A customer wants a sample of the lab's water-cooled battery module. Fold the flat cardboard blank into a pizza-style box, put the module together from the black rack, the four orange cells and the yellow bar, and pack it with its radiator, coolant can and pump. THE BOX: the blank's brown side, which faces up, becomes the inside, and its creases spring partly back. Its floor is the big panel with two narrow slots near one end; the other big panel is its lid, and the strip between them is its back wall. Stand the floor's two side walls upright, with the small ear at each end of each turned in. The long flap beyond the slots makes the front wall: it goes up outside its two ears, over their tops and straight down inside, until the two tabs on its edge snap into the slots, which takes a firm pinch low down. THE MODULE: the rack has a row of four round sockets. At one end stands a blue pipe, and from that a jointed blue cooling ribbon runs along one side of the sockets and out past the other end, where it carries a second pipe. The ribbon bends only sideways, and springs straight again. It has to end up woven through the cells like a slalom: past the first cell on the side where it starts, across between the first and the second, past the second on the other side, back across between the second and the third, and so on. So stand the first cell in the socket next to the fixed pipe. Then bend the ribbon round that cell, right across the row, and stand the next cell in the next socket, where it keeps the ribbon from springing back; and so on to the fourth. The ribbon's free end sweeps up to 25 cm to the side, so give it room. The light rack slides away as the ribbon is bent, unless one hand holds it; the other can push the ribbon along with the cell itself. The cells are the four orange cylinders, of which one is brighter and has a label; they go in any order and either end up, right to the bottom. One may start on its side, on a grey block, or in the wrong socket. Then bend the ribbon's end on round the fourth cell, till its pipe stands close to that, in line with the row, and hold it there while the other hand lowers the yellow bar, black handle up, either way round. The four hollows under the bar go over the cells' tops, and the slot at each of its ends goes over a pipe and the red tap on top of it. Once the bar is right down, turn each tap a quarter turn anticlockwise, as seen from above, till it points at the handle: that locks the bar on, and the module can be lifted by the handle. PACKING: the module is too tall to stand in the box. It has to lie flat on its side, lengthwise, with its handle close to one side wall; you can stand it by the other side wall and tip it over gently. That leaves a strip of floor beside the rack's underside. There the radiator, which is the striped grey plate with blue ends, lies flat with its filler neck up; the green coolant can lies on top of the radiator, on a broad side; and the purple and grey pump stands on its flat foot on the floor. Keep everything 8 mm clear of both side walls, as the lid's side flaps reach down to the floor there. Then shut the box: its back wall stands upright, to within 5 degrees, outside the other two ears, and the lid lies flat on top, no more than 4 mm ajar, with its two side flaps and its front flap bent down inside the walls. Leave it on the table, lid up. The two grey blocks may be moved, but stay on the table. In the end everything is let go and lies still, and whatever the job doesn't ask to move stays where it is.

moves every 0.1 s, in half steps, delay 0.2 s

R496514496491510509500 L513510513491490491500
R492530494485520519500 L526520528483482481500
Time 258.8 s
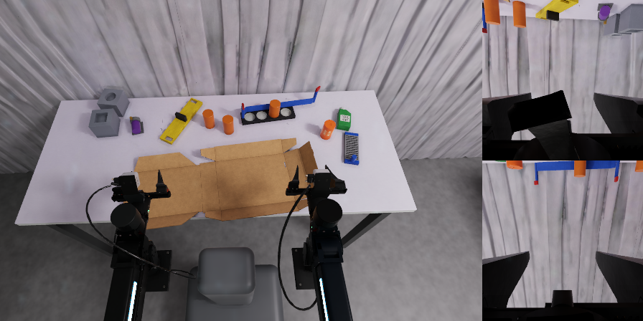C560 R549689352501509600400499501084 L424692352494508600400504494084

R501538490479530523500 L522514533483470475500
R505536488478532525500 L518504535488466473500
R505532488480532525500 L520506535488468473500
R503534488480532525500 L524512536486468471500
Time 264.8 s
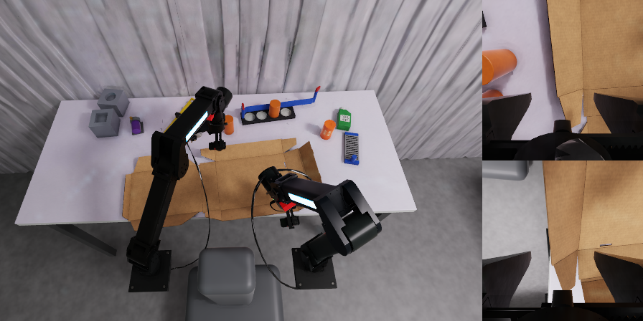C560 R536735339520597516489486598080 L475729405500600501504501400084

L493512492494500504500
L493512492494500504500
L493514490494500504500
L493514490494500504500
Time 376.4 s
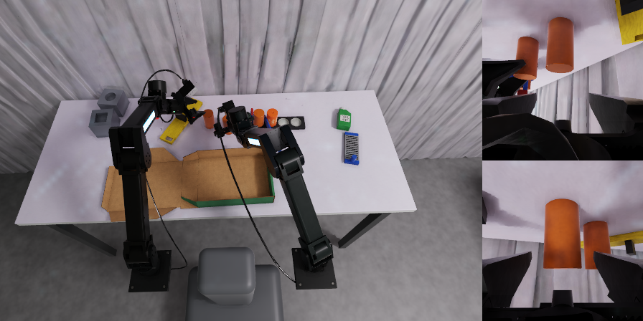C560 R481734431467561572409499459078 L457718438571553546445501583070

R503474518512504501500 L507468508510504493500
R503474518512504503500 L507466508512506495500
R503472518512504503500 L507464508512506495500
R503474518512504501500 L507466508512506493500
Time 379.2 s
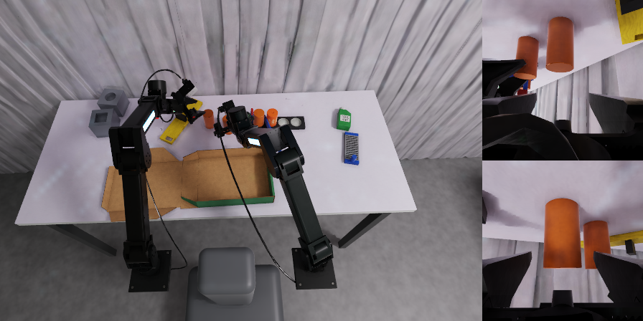C560 R481734432467561572409499459078 L457718438571553546445501583070

R503480522512504501460 L507468510510504493500
R503478522512504501460 L507468510512506495500
R503474522512504501460 L507468508512506495500
R503474520512504501460 L507472508510506495500
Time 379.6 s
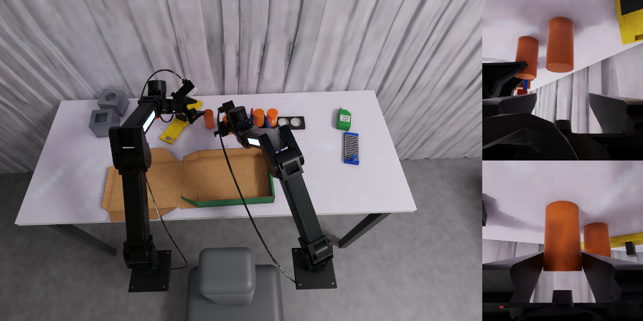C560 R481735432467561572409499459045 L457718438571553547445501583070

R503474520512504501460 L508472506510504493500
R505474520512504501490 L508472506510504493500
R505476518512504501490 L507468508510506493500
R503474518512504501490 L507462510512506495500
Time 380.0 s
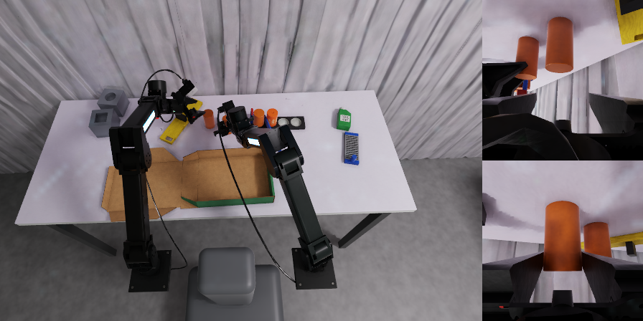C560 R481735432467561572409499459045 L457719438571553546445501583070

R503472520512504501490 L507466508512506495500
R505456516512504501490 L508470506510506495500
R507438512512504501490 L508470506510504493500
R516414503512502501490 L507470508510504493500
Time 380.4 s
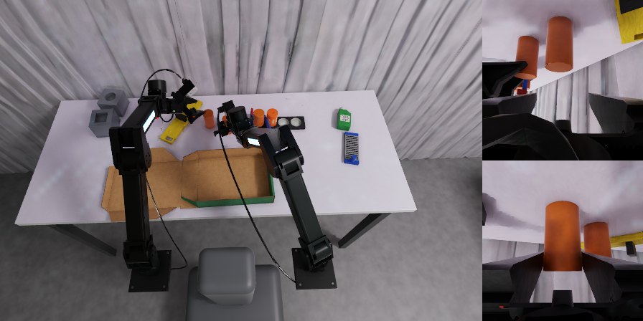C560 R481735432467561572409499459045 L457718438571553546445501583070

R520390503516500503490 L507468508512504493500
R515404511516500503490 L507466508512506495500
R536428508516492501490 L517468509512506493500
R556450495512482499490 L528468508512506493500
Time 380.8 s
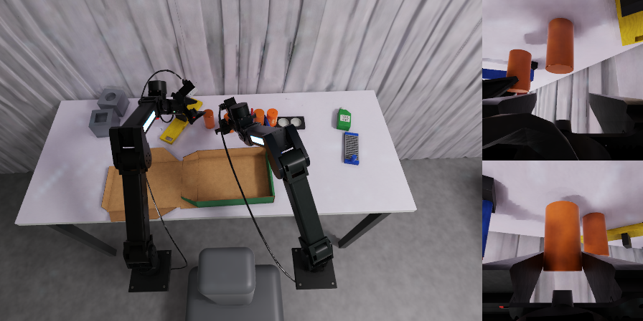C560 R483726429467562571409499458045 L457719438571553546445502583070

R560446498514478499490 L534470506512508493500
R564440506518478499490 L556474505515508491500
R560444500518474499490 L572478506515508489500
R559448494516472499490 L584478505517510487500
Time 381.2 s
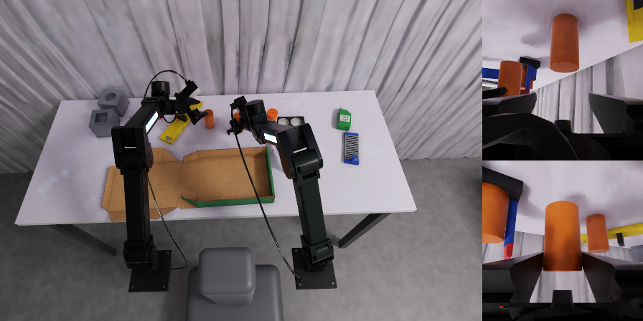C560 R494723425459563566414499449045 L461719438572552546446501584070

R538454504516482499490 L558472508515508489500
R540454504518482499490 L554478507513506491500
R546456495516476497490 L564482508513506489500
R562452494516472497490 L582484505515510489500
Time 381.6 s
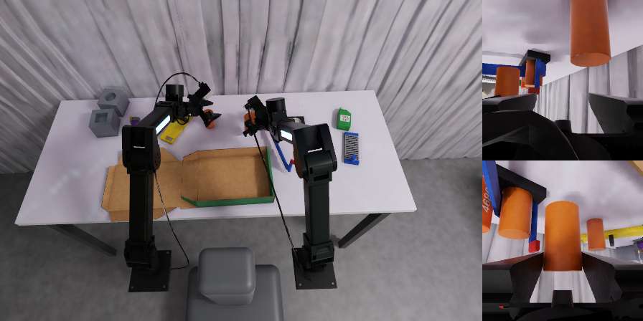C560 R504720422450563560422498437045 L473721437575549545449501586070

R548456505516482497490 L562480502513510491500
R530462506516486497490 L556478505513508489500
R518460505516484499490 L562478510515506489500
R530456508516486499490 L580482507515508489500
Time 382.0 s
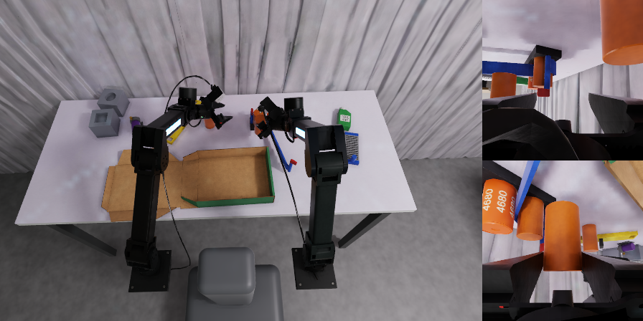C560 R514719418443563552432498427045 L485723436578545543452501587070

R523458513516492499490 L564474502515508489500
R511462517516496497490 L560472504515508489500
R499464518516496499490 L562476508515506489500
R499464518516496499490 L578482505513508489500
